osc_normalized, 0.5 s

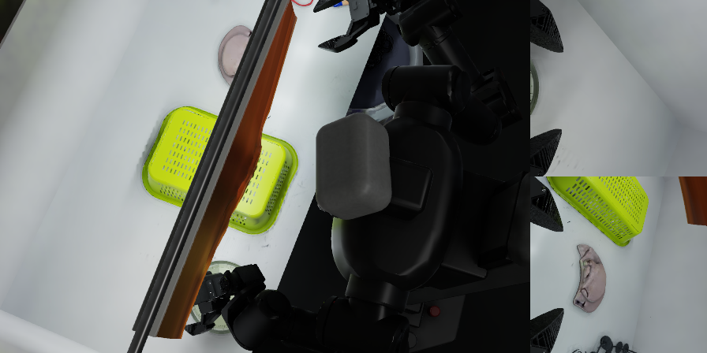R 258 -438 196, 73 34 -59, 38 -92 -6, 92. L 379 283 91, 56 36 -74, 55 -84 0, 92. Camera 165 279 1669, 7 -22 -97, -96 -29 0

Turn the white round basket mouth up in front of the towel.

[0.000, 0.000, 0.000, 0.000, 0.000, 0.000, -1.00, -0.111, -0.082, -0.370, -0.158, 0.253, -0.006, -1.00]
